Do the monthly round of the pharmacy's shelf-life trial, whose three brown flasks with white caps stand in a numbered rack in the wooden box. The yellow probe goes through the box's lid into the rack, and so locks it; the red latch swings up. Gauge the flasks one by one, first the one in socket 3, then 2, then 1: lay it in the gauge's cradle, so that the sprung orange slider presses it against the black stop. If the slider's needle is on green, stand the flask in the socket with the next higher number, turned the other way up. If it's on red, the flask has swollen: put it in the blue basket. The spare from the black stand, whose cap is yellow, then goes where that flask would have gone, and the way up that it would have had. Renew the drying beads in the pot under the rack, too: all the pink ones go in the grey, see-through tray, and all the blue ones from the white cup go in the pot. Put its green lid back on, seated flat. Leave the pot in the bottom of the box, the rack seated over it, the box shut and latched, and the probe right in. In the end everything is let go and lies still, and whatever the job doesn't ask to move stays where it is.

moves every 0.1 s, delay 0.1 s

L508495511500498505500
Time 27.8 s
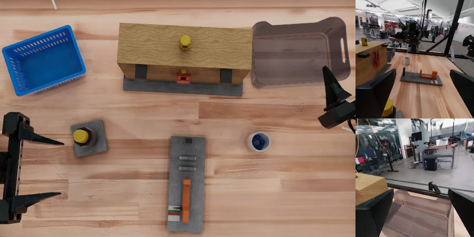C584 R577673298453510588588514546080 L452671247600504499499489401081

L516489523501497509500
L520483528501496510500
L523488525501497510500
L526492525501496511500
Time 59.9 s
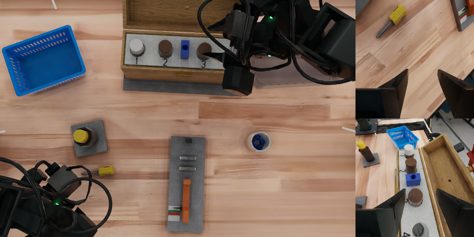C584 R516677306424563514517499599044 L454698224537591479573458446043

R502504498499494499500
R502503498499494499500
R502503498499494499500
R502503497499494499500
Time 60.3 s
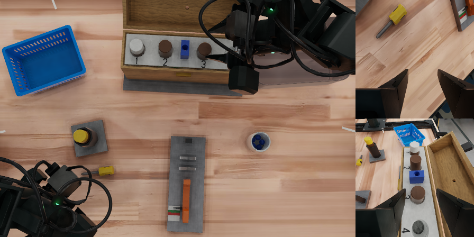C584 R517678304424564506508500600044 L454698224537591479573458446043

R501503498499497500500
hold
hold
hold
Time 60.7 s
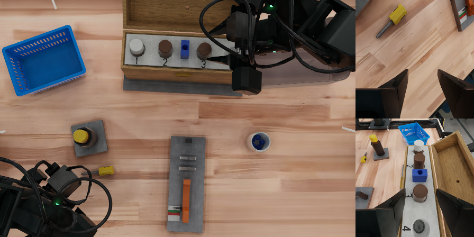C584 R517679304423564504505500600044 L454698224537591479573458446043

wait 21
R499503500
R497505501
R497507501
R498507500
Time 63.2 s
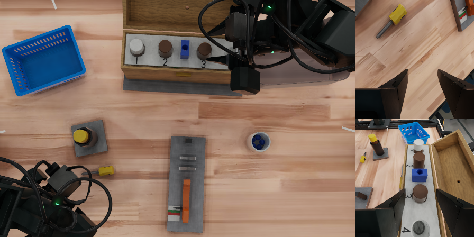C584 R516680304423564504505500600044 L454698224537591479573458446043

R499506500
R499505501
R499505500
R498505500
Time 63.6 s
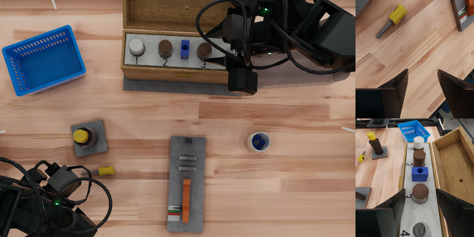C584 R516682304423564504505500600044 L454698224537591479573458446043

R498504500
R499504500
R499504500
R499504500
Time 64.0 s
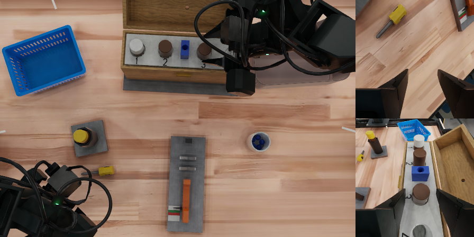C584 R515684304423564504505500600044 L454698224537591479573458446043

R499504500
R499504500
R499505500
R499505500
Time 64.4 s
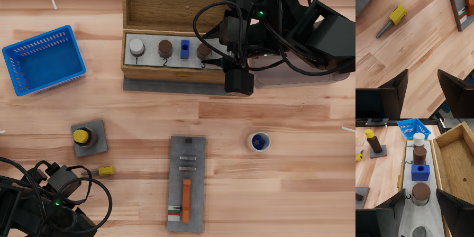C584 R514685304423564504505500600044 L454698224537591479573458446043

R499505500
R499502500
R499501500501500500460
R500500500501500500460
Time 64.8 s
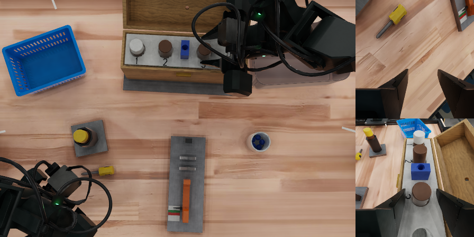C584 R514686304423564504505500600032 L454698224537591479573458446043

R501501500500500500469
R500500500500500500476
R500501499500500500476
R500501500500500500476
hold
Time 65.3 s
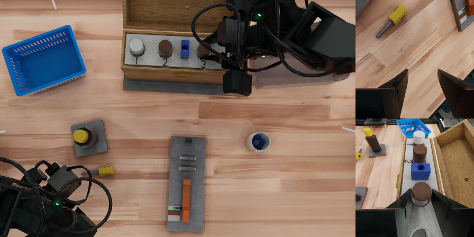C584 R514686304423564504505500600026 L454698224537591479573458446043

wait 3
R500476499
R501452500
R499443490503497498490
R498448479506495495490
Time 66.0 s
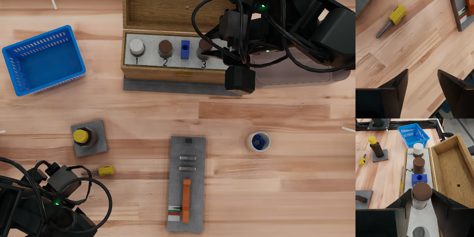C584 R514672304424565504505499600026 L454698224537591479573458446043

R496456466510493491490
R495459460513492489490
R497476475508495493490
R500491492503498498490
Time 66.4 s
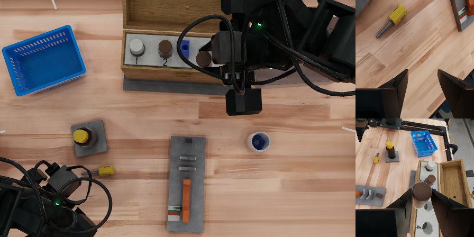C584 R512657290432573506493485599026 L454698224537591479573458446043

hold
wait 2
R498502499501500499490
R496509496503499495490
R493518491506496490490
